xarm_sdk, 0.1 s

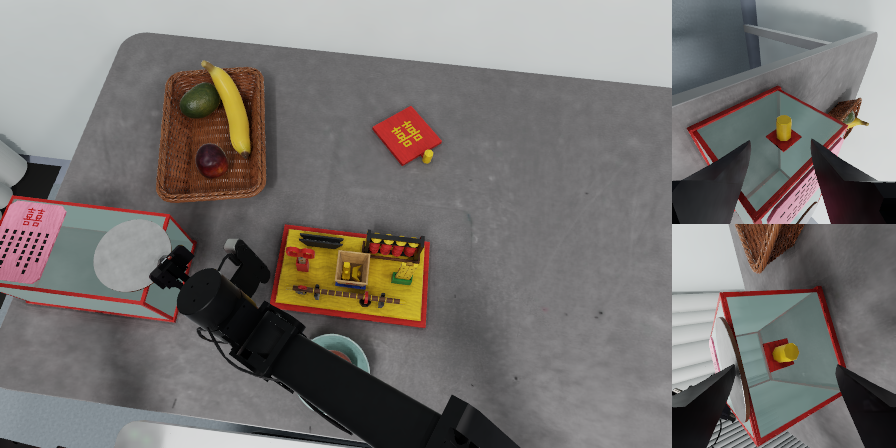R 296 261 111, 43 73 -53, -27 -46 -85, 85. L 285 593 124, 67 -32 -68, 71 -1 70, 49. Camera 144 5 765, 38 4 -92, 11 -99 0
right.set_servo_cartesian([295.8, 260.8, 110.7, -122.2, 0.1, -30.9])
right.set_gripper_position(825)
left.set_servo_cartesian([285.5, 592.8, 123.9, 133.9, 12.7, 76.5])
left.set_gripper_position(476)

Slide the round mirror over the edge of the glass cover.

right.set_servo_cartesian([293.5, 271.7, 126.0, -110.0, -0.1, -30.9])
right.set_gripper_position(482)
left.set_servo_cartesian([285.5, 592.8, 123.6, 133.9, 12.8, 76.6])
left.set_gripper_position(481)
